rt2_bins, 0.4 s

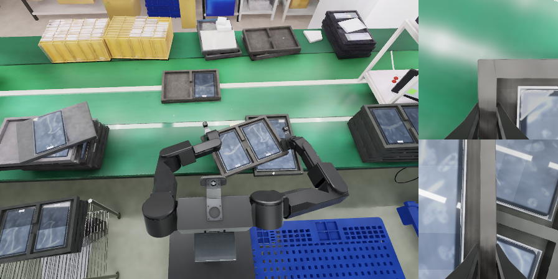R 459 -465 92, 46 17 -87, 33 -95 -1, 17. L 496 -6 91, 30 11 -95, 31 -95 -1, 17. Camera -159 34 1309, 48 -3 -88, -5 -100 1

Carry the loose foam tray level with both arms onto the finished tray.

0 124 86 123 129 128 128 255 122 86 123 129 128 129 255
